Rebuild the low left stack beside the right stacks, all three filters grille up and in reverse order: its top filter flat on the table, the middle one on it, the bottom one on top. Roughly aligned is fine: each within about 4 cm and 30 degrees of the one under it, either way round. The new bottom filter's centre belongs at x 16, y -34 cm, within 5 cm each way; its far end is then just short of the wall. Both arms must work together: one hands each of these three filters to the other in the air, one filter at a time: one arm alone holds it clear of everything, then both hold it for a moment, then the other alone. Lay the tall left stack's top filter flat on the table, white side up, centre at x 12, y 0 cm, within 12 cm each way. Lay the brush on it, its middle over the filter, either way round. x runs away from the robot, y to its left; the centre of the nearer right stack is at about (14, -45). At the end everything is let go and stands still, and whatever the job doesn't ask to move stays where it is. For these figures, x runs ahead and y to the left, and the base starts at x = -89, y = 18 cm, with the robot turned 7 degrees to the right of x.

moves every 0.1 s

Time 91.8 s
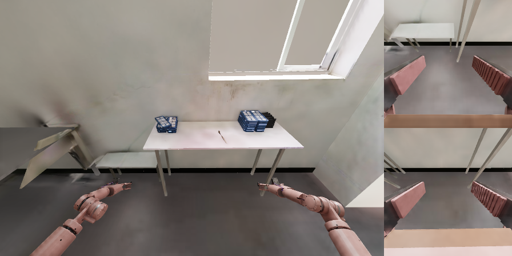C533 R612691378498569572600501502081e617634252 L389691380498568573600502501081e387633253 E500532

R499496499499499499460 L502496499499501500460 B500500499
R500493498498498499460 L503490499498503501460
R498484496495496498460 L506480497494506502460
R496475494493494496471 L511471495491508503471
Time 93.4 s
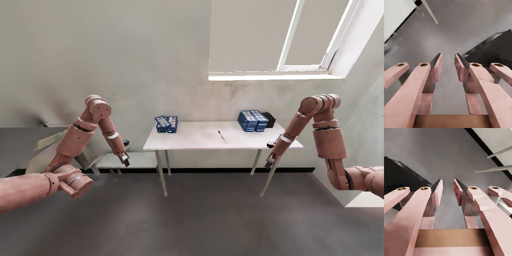C533 R592628360495599511577497563022e621593316 L414629365501600505580502440023e389590320 E500532

R490463495491491496500e493454523 L510478497494506502500e503469514
R493470496493493497500e497460515 L506485499497504500500e496479508
R497480498496496497500 L501493500
R498489500498498498500 L501498501
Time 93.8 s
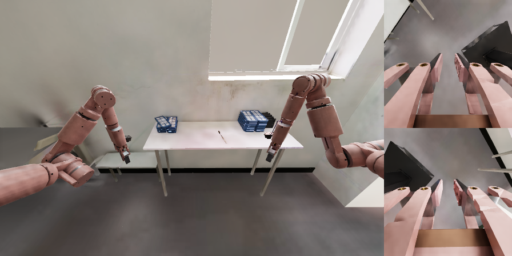C533 R589616358499600501570500571022e618579323 L417624364499600500577500436023e391582324 E500532

R500496501
R501500502e505496500 Le494498500
R501501502e506498500 Le494498500
R502501502
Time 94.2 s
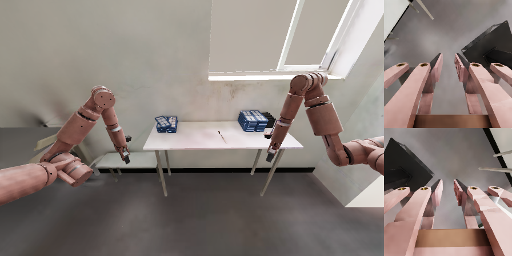C533 R589616357500600499569501572022e618577324 L417624364500600499577500436023e390581324 E500532

R502501501
R502501501
hold
B505499500
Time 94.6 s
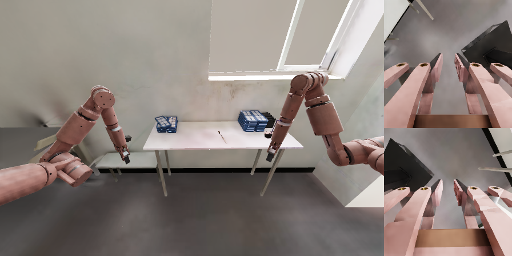C533 R589615358500600500570500572022e618577324 L417624364500600499577500436023e390581324 E500532

B510498500
B514497500
B517496500
B518495500
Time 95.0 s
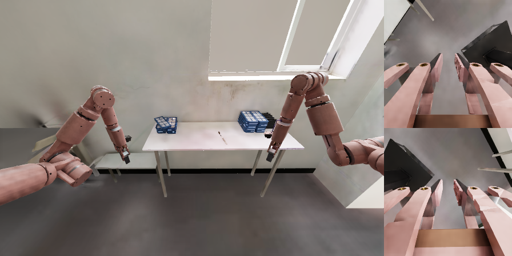C532 R586613362500600500570500571022e614574327 L413621369500600499576500435023e386578329 E500532

B519495500
B519495501
B519495501
B519496501
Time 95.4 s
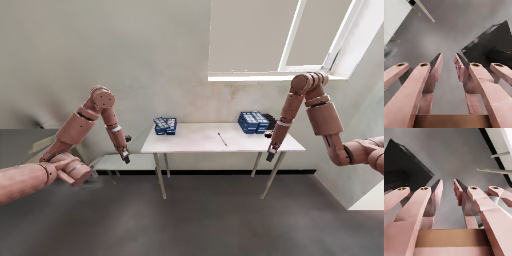C532 R587611362500600500569500572022e616573327 L414620367500600499577500436023e387577327 E500532

B519496500
B518496500
B518495500
B518495501
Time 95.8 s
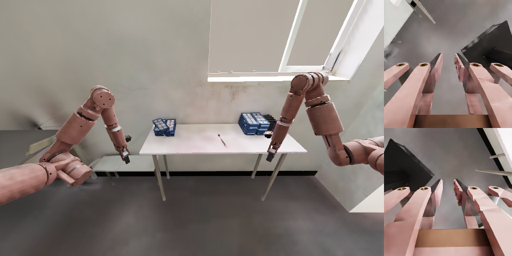C531 R583608357500600500571500570022e611570322 L410617366500600499575500434023e382574327 E500532

B519495501
B519495500
B519496500
B519496500
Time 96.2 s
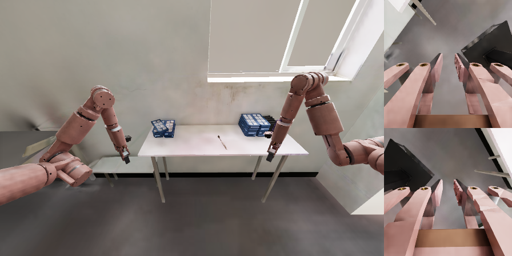C533 R589611361500600500570500571022e617572326 L416619367500600499576500435023e389576328 E500532

B519496500
B519495501
B518495501
B518495501
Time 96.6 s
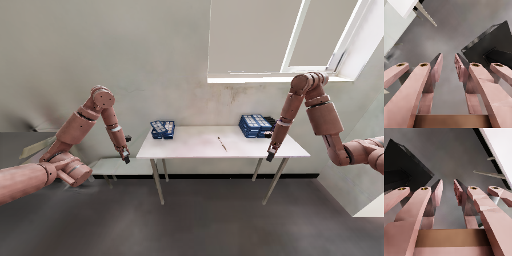C532 R589614357500600500571500571022e617575323 L416622366500600499576500435023e388579327 E500532

B518495500
B519495500
B519496501
B519496501
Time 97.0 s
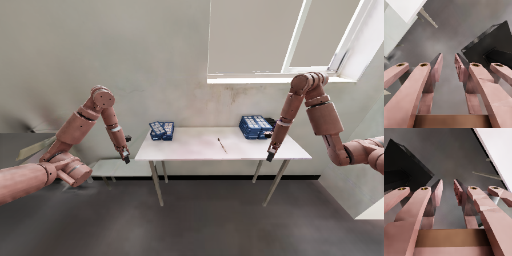C531 R589612360500600500570500571022e618573326 L417620368500600499576500435023e389577328 E500532

B519496501
B518495501
B518495500
B518495500
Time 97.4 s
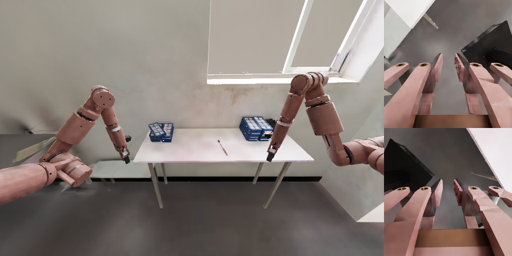C532 R592611363500600500570500571022e621573329 L420620370500600499576500435023e392577331 E500532

B519495500
B519496501
B519496501
B519496500
